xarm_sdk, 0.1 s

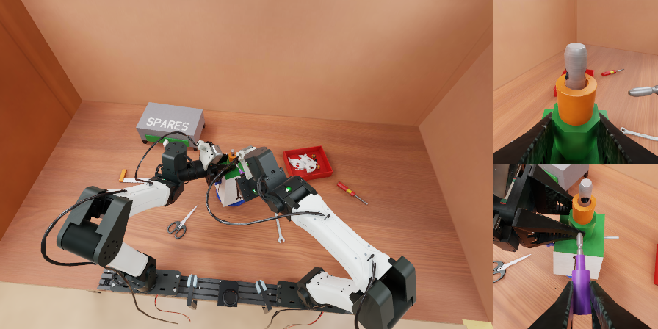R 268 -27 247, 58 39 -72, 57 -82 1, 14. L 344 27 207, 46 -87 -19, -89 -46 -2, 34. Camera -132 -47 920, 55 3 -83, 9 -100 2
right.set_servo_cartesian([268.1, -27.3, 247.0, 179.6, -44.2, 35.0])
right.set_gripper_position(129)
left.set_servo_cartesian([344.4, 26.8, 206.9, -172.7, -79.2, -69.6])
left.set_gripper_position(310)

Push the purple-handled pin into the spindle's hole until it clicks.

right.set_servo_cartesian([272.9, -28.0, 260.6, 180.2, -46.1, 33.4])
right.set_gripper_position(0)
left.set_servo_cartesian([344.1, 26.6, 207.0, -172.7, -79.2, -69.7])
left.set_gripper_position(243)
